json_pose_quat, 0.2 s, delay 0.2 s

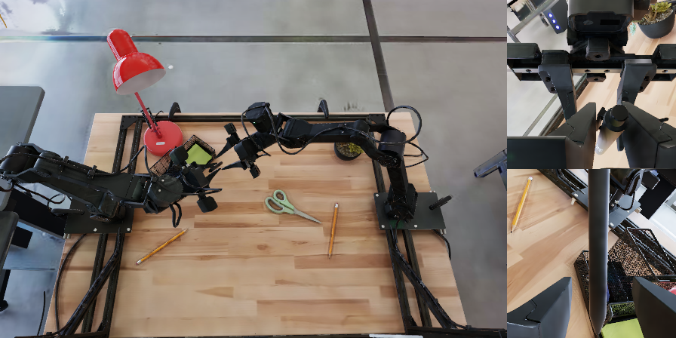R 115 102 166, -32 86 -41, 75 49 45, 34. L 68 117 227, 63 -72 -29, -76 -48 -45, 12. Camera -305 23 1026, 42 -2 -91, -2 -100 1
{"right": {"position": [0.115, 0.102, 0.166], "rotation": [0.353, -0.291, -0.787, -0.414], "gripper": 0.034}, "left": {"position": [0.068, 0.117, 0.227], "rotation": [0.109, 0.628, -0.501, 0.586], "gripper": 0.012}}

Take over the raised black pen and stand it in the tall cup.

{"right": {"position": [0.110, 0.036, 0.180], "rotation": [0.351, -0.341, -0.779, -0.393]}, "left": {"position": [0.076, 0.131, 0.227], "rotation": [0.114, 0.641, -0.508, 0.564], "gripper": 0.000}}
